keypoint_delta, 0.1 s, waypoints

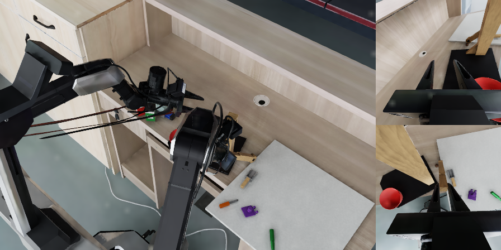R 130 933 696, 56 71 44, 61 1 -79, 18. L 42 941 913, 97 23 -8, -15 31 -94, 42. Camera 1073, 0 75 66, 100 0 0

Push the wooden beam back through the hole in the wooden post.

R499500502510500485488500513 L474480503498492488503492477
